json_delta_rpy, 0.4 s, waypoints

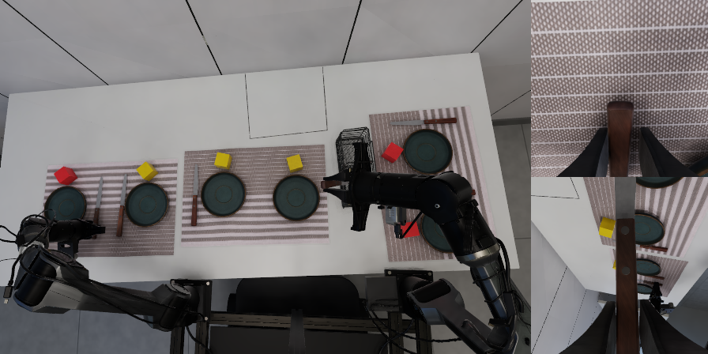R 254 -86 323, 23 65 -72, -97 8 -24, 15. L 208 627 15, 8 -1 -100, 6 100 -1, 21. Camera 146 -9 979, 20 8 -98, -5 -99 -9

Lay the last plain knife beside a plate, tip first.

{"right": {"position": {"x": 10.2, "y": 49.2, "z": -17.4}, "rotation": {"roll": -7.1, "pitch": -6.2, "yaw": 17.2}, "grip": 0.09}, "left": {"position": {"x": -3.1, "y": -4.0, "z": 16.4}, "rotation": {"roll": -1.1, "pitch": 0.8, "yaw": 0.0}}}
